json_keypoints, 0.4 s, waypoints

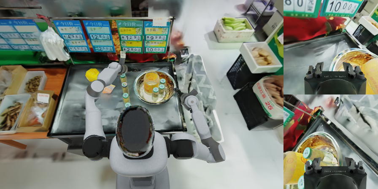R 535 -325 188, 73 13 -68, -46 -65 -61, 69. L 800 7 186, 47 -61 -63, -54 -77 34, 57. Camera -177 -28 1324, 52 0 -85, -3 -100 -2
{"right": {"points": [448.2, -340.1, 269.7, 555.5, -296.1, 215.7, 514.8, -353.7, 161.3]}, "left": {"points": [743.6, 80.8, 262.0, 779.5, -22.3, 199.2, 821.2, 36.5, 173.2]}}

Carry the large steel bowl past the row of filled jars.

{"right": {"points": [456.0, -337.2, 225.4, 563.2, -293.3, 171.3, 522.9, -350.1, 117.2]}, "left": {"points": [729.4, 77.3, 221.7, 765.8, -25.3, 158.7, 806.8, 32.7, 133.1]}}
